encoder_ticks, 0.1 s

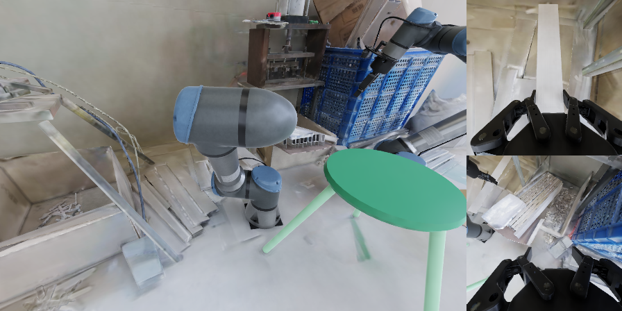R joints -22 -45 -106 -101 78 26, 254 -178 436, 31 21 -93, 63 -78 3, 87. L joints 72 -121 143 -131 -76 -35, 364 394 167, 37 12 -92, 32 -95 0, 59. Camera -537 519 667, 83 -12 -54, -15 -99 0
1803,1538,839,903,2937,2349,87,2867,668,3676,559,1180,1647,59

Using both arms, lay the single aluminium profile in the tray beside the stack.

1827,1533,843,901,2936,2360,87,2868,650,3652,608,1176,1642,19
